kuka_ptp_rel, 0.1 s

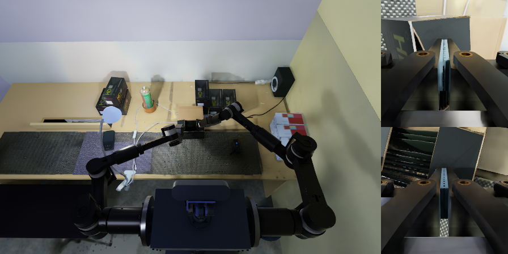R joints -7 87 -42 89 55 24, 629 -20 131, 34 35 -87, 29 -92 -26, 0. L joints 11 74 -78 142 -65 16, 619 106 126, 70 -4 -71, 71 2 70, 0. Camera -106 18 1300, 53 2 -85, 1 -100 -2

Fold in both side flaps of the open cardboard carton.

R: PTP_REL {A1 -0.07, A2 0.14, A3 0.17, A4 -0.03, A5 -0.06, A6 -0.02}
L: PTP_REL {A1 0.13, A2 0.10, A3 0.13, A4 0.13, A5 0.06, A6 -0.03}
